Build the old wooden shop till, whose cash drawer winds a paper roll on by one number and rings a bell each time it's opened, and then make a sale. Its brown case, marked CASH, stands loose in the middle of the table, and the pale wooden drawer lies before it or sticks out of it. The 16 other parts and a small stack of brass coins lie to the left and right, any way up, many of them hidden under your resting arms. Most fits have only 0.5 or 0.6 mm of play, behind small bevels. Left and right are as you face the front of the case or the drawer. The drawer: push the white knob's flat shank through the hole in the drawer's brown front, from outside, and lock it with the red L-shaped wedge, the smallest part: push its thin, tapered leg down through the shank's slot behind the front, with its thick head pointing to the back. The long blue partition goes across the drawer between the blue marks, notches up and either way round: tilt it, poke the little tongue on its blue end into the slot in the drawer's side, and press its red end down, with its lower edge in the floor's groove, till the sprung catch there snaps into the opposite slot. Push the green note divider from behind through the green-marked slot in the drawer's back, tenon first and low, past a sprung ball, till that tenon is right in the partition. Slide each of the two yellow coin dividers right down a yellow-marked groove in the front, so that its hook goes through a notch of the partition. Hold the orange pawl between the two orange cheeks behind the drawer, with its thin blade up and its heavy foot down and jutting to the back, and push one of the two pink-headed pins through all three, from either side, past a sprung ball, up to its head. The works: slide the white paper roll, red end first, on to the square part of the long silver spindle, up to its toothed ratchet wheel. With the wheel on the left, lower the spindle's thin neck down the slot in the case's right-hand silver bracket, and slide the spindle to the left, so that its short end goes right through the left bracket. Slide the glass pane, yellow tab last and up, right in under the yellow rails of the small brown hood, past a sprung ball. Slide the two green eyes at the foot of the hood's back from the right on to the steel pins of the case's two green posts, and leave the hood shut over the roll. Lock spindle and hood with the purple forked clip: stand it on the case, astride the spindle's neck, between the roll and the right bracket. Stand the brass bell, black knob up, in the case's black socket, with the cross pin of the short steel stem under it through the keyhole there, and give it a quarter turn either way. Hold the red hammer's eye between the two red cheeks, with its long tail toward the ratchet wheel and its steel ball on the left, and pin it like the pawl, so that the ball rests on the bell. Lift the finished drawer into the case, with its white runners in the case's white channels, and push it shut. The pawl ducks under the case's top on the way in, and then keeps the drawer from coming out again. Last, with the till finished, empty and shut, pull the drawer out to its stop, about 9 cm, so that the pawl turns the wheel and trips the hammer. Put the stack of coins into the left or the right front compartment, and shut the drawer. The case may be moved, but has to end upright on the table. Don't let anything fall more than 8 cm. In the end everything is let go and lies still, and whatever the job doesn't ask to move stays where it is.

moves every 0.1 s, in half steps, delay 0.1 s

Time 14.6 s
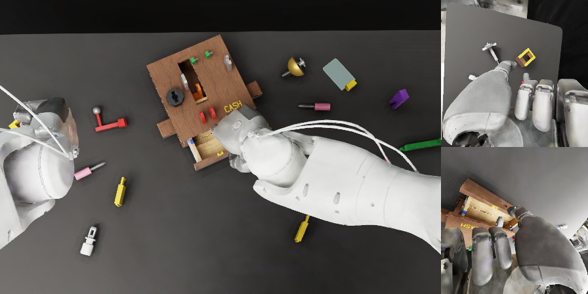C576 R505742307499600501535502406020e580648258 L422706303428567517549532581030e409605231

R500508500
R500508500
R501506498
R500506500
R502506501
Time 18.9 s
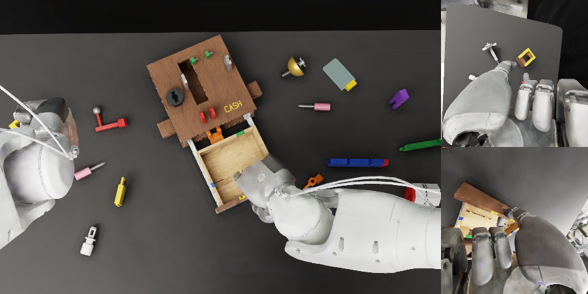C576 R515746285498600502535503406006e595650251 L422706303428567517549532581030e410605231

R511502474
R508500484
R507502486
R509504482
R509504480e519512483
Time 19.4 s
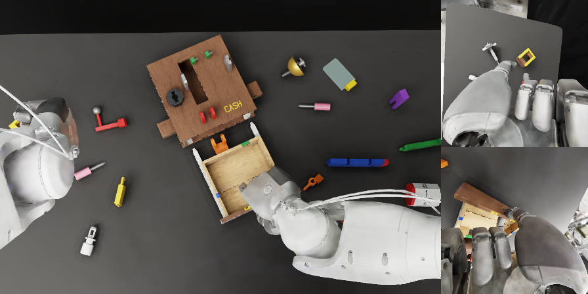C576 R518747279498600502535503406006e598650249 L422706303428567517549532581030e410605231

R508502484e517514483
R508506484498492499497
R505504485498486499497
R505502487500488500497
R501502498500480500497
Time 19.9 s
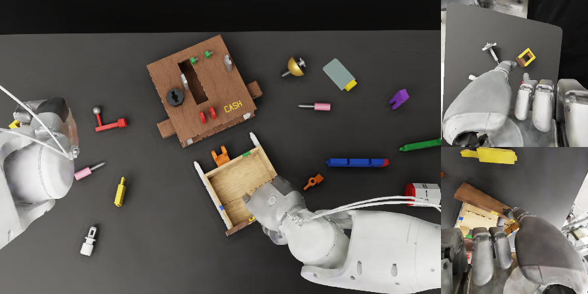C576 R520748275499600501541502409006e601651247 L422706303428567517549532581030e410605231

R496500505500472500497
R495498509500470500497e502496501
R495500507500470500497e499498502
R498502506500470500497
R495500507500470500497
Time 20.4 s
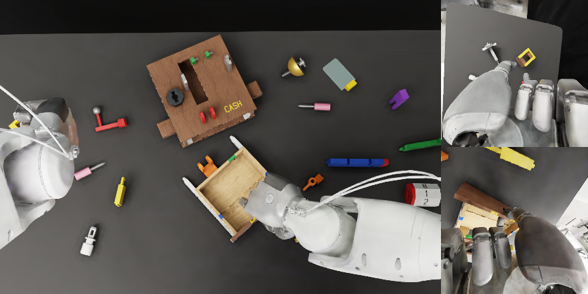C576 R519748276498600501566502425006e600649248 L422706303428567517549532581030e410605231

R495498509500470500497
R493498508499470502497
R494500506500470500497
R495500507500472500497
R496498505500484500497
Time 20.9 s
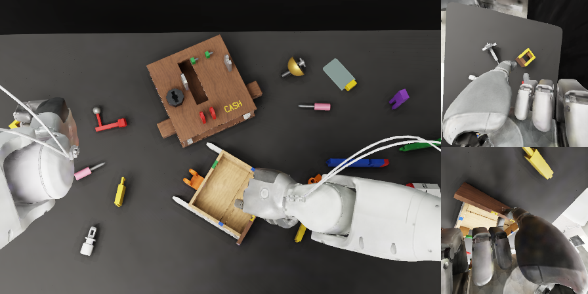C576 R518748278498600500584502446006e597647251 L422706303428567517549532581030e410605231

R497498503500482500497
R494500504500474500497
R494500504500482500497
R497500503500482500497
R496500505500476500497
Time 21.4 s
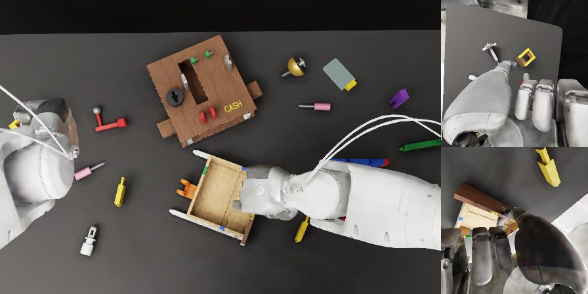C576 R517748279498600500592502461006e593646253 L422706303428567517549532581030e410605231

R496498505500482500497
R497498503500482500497
R496500505500474500497
R495500502500482500497
R495500502500486500497
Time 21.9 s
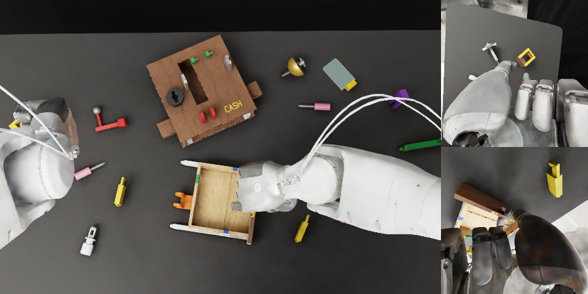C576 R517748280498600500598502478006e589646255 L422706303428567517549532581030e410605231

R496500505500482500497e471488515
R497500503500488500497e474486514
R497498501
hold
hold
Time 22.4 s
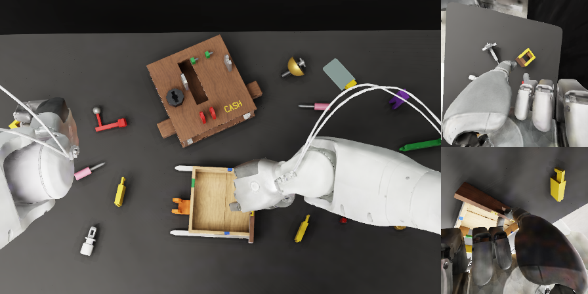C576 R516748281498600500599502487006e585644257 L422706303428567517549532581030e410605231

hold
R498500499500498500518
R500500500500500500518
R500500500500500500509
hold
hold
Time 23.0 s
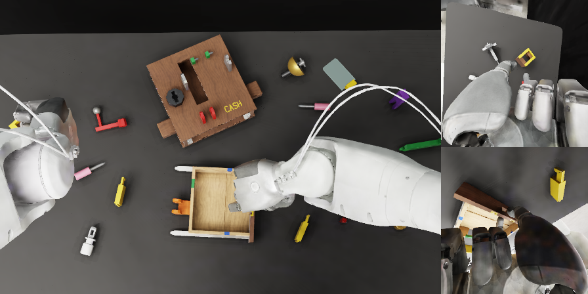C576 R516748280498600500599502488017e586643257 L422706303428567517549532581030e410605231

hold
R500484500
R500466500
R501460503
R501458503
R499476502e499474504
R499494502e492486505
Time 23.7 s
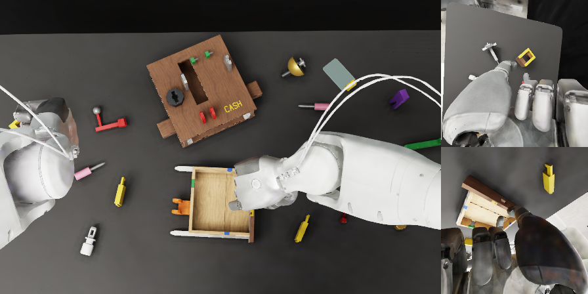C576 R516740280498600500599502488017e588639257 L422706303428567517549532581030e409605231

hold
hold
hold
L504520489499500491500e491512497
L519568460493496472500e466540488
L537616422489490449500e441572475
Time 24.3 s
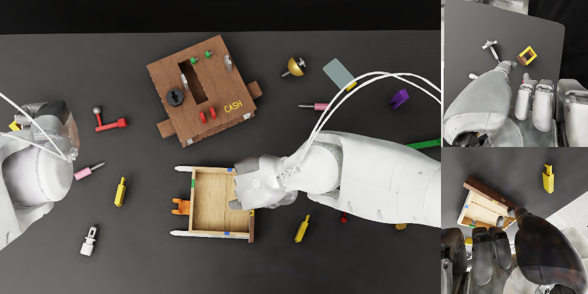C576 R516740281498600500599502488017e587637258 L423710301432572516551529581030e407608229

L546638389488480432500e426592452
L543630373490470426500e423598430
L531604373493460430500e431590414
L515574388496456439500e444572408
L501546415500462458500e461548420
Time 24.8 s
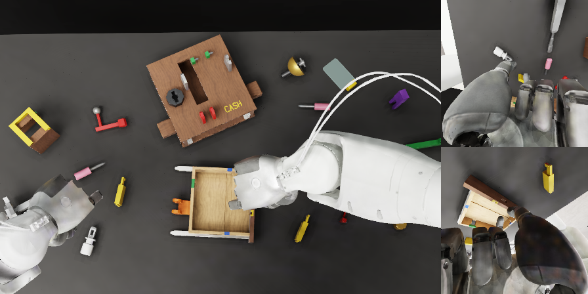C576 R516740281498600500599502488017e587637258 L433740272486599501540505592030e390629215

L496524447500476477500e478524448
L497508480499490491500e492508480
L499500497
hold
hold
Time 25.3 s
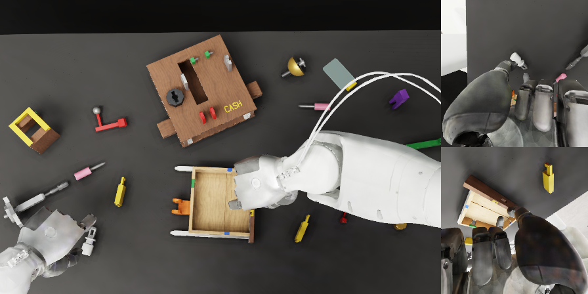C576 R516740281498600500599502488017e587637258 L433745263502600500526500597030e385635205

hold
L499500497500500500538
L501500498500500500538
L500500500500500500518
hold
hold
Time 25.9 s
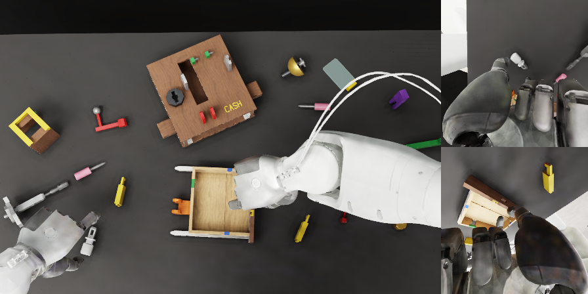C576 R516740281498600500599502488017e587637258 L433745263502600500526500597064e385635205

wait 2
L500512500
L502524501
L503520499
L502518501
L500524500
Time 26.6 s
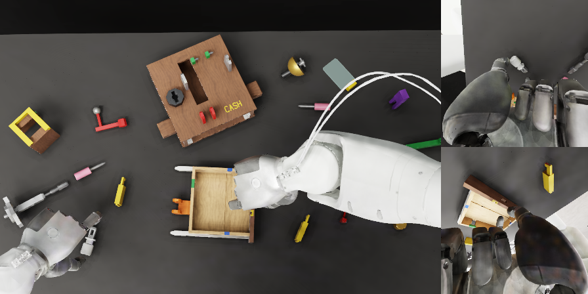C576 R516740281498600500599502488017e587637258 L433749263502600500526500597065e387636207

L501526498
L503524499
L502512501500500500460
L500502500500500500460
L500500500500498500460
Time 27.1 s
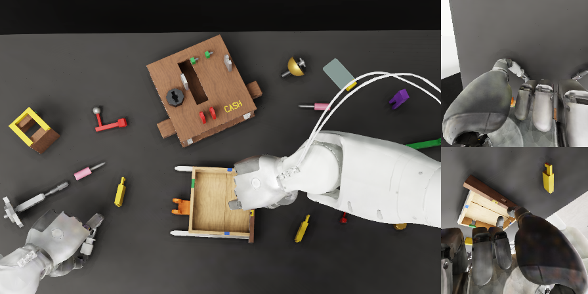C576 R516740281498600500599502488017e587637258 L433754263502600500526500597054e388639210

L500500500500500500460
L500500500500500500460
L500470500
L500440500
L497420501
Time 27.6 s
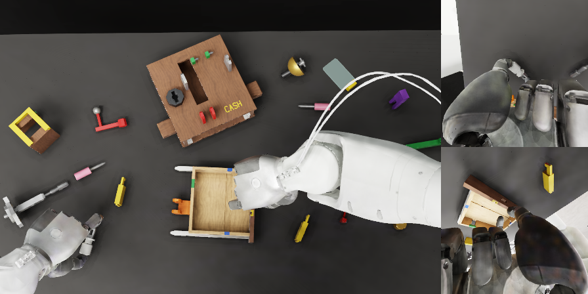C576 R516740281498600500599502488017e587637258 L433749263502600500526500597054e387637208

L497412501
L497448503
L499488504
hold
hold
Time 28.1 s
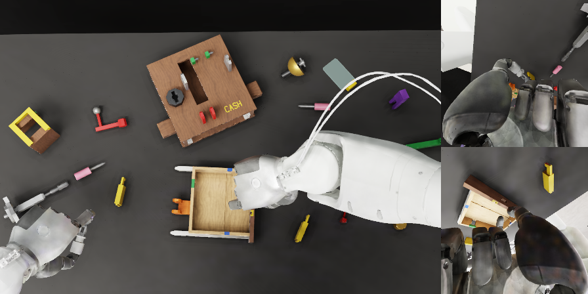C576 R516740281498600500599502488017e588636257 L433736263502600500525499597054e383632198

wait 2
R500470500500500500513
R500440500500500500513
R501462503500500500506
R501492503
hold
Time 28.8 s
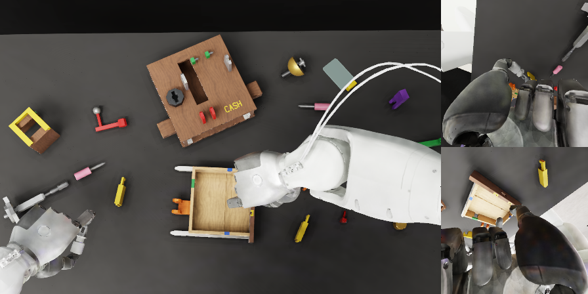C576 R516732281498600500599502488029e590632257 L433736263502600500525500597054e383632198

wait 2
R501500498497502501500e500502500
R496500494495506502500e503506499
R488502487490510503500e503512499
R481504481485516505500e503516497
R477504475480520508500e506520496
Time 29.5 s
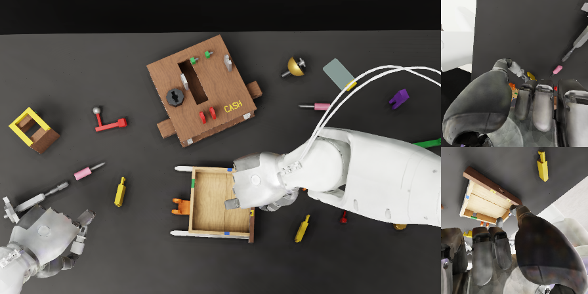C576 R514732279496600494598503482029e590634256 L433736263502600500525500597054e383632198

R474502472475524510500e506526494
R471500468471528511500e509528493
R468498465466530511500e510532491
R467496463462532512500e510536489
R467496463457536512500e512538485
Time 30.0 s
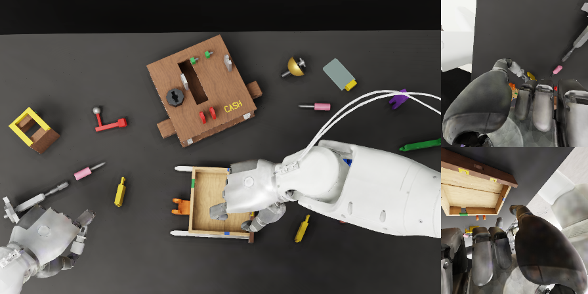C576 R506732270481594470590504457029e593642254 L433736263502600500525500597054e383632198

R468492465454538511500e512538483
R469488468449536511500e513540481
R469484468447536513500e514540479
R472482471444538514500e515540476
R477480477442538513500e516540474
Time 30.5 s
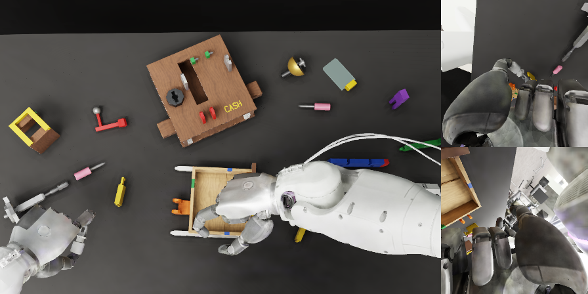C576 R497728262455568441570486430029e596652249 L433736263502600500525500597054e383632198

R481478482440536513500e516538472
R483474488440534514500e515538469
R490474492439532516500e516536467
R496474499438532518500e516532467
R500474506438532518500e517530466
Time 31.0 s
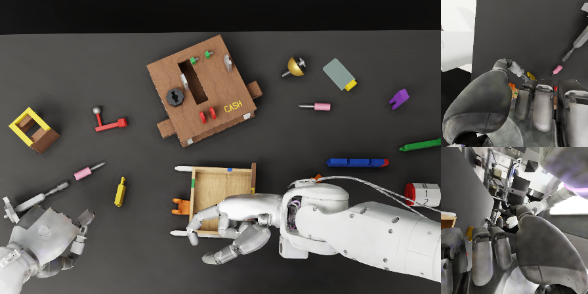C576 R493721258427521435550452428029e600662241 L433736263502600500525500597054e383632198

R507476511440530519500e515528463
R513478517444528520500e515526465
R518480521448528522500e515522465
R523482525449526522500e515518465
R528486527452524521500e514516467
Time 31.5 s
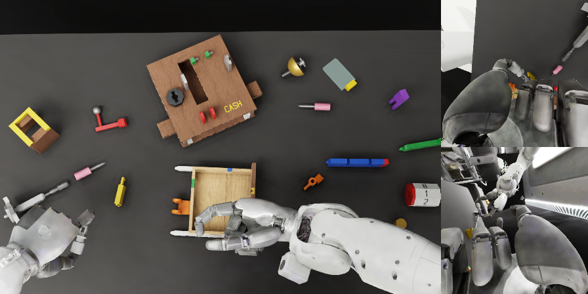C576 R495715263413474459546427449029e605669232 L433736263502600500525500597054e383632198

R530490528456524520500e513514469
R533492527461522520500e513512471
R534494525465520519500e512508472
R534496525470518517500e511508476
R530498522476516515500e510506478
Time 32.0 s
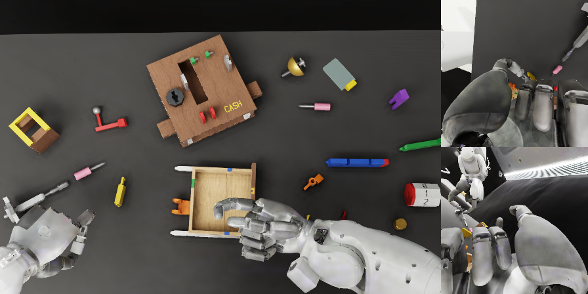C576 R504712271415447493552421468029e608672224 L433736263502600500525500597054e383632198

R528502516478514513500e509504482
R523502513483512511500e507502488
R517502511489508507500e505502491
R510500508494504504500e503500492
R503500503e501500496
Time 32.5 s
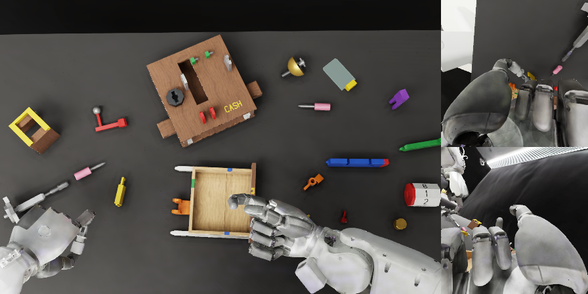C576 R510712274421439510557422474029e609673220 L433736263502600500525500597054e383632198

R502500501
hold
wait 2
L515496505502502494490e501502503
L561486520509504480490e506512519
L619470534514504460490e512524536
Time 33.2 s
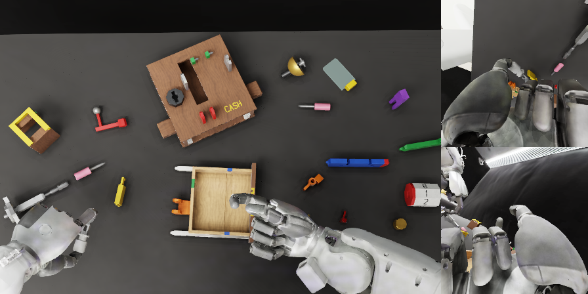C576 R510712275422439511557422475029e609673220 L436735265506600502526496596054e384633199

L664454540517504442490e518540549
L688436534517502430490e526556552
L689418530515496423490e532568548
L668408522513490422490e535574538
L629408519509484429490e534572525
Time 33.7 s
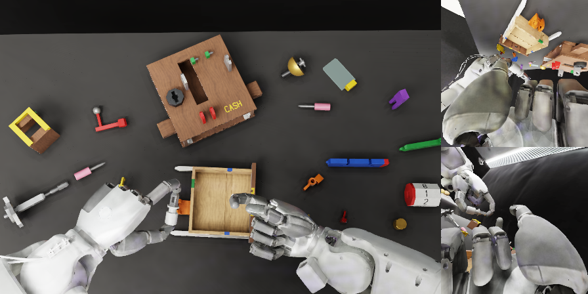C576 R510712275422439511557422475029e609673220 L485714276567571521508464593054e390647211

L584426513503484444490e528560512
L544456507501490467490e518536504
L516486502500496489490e508514501
hold
hold
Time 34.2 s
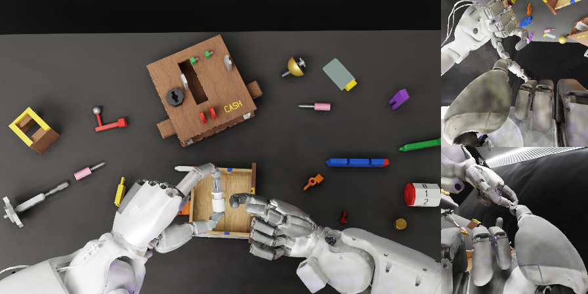C576 R510712275422439511557422475029e609673220 L497704279582550528490463592054e395657213

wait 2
R489492502
R475482504
R473480503
R475480504501498498500
R479482505
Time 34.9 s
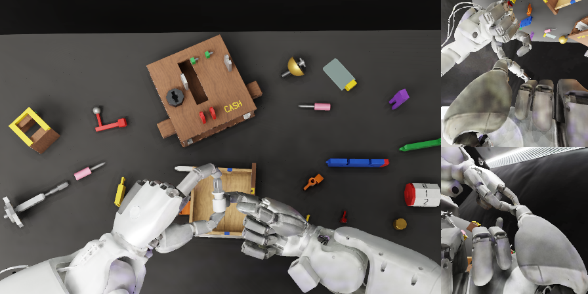C576 R506708275421439511557422475029e609674221 L497704278582550528490463592054e395657213

R482484504
R480486501
R480486503
R489492502500500500469
R497498501500500500469
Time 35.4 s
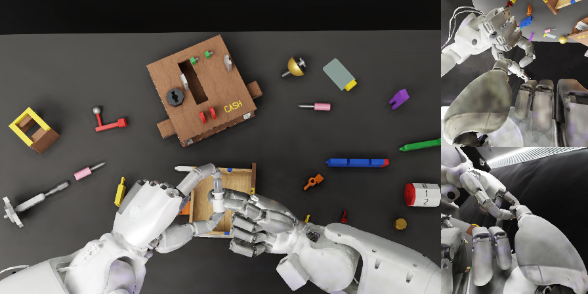C576 R501704276421439510557422475023e607674222 L497704278582550528491463592054e395657213

R500500500500500500486
R500500500500500500486
R500500500500500500486
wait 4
L499500502500500500515
L499500502500500500515
L500500500500500500512
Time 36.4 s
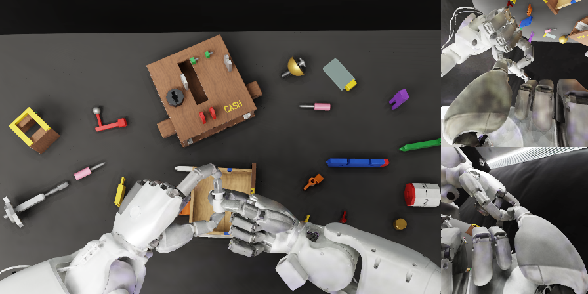C576 R501704276421439510557422475017e607674223 L497704278582550528491463592057e395657213

hold
hold
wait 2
L492496497
L485490495
L481490495
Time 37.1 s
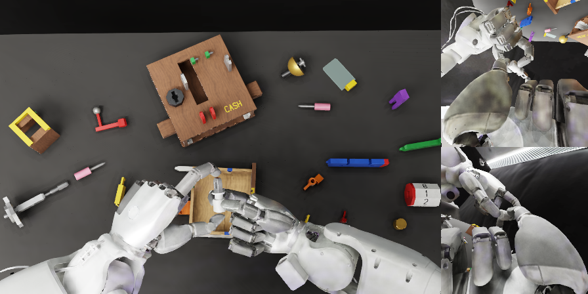C576 R501704276421439510557422475017e607674223 L496703278582550528491463592062e394656212

L483492494
L487492495e489504477
L489494496e491506478
L491500495
L492496497
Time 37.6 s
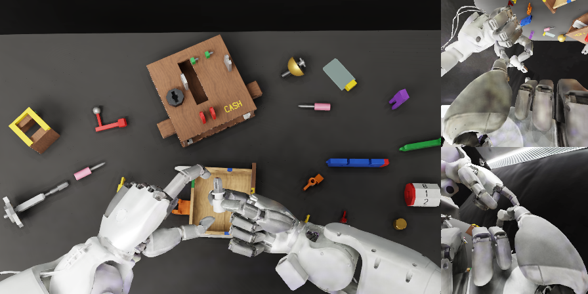C576 R501704276421439510557422475017e607674223 L492701277582550528490463592062e391655208

L491494497
L491494497
L492496497
L492496497
L492496497e495506485
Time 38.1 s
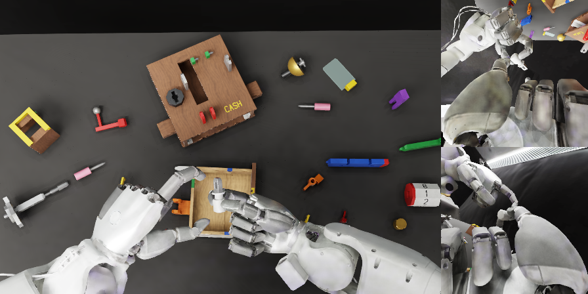C576 R501704276421439510557422475017e607674223 L490700276582550528491463592062e390654206

L494496500e497506484
L495500496
L494498498
L492498497
L492496497
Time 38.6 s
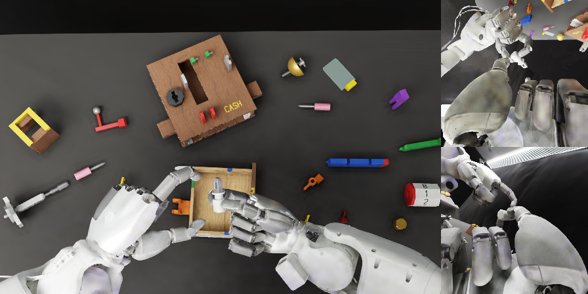C576 R501704276421439510557422475017e607674223 L489699276582550528491463592062e389654203

L494496498
L494496498
L494496498
L494498498
hold
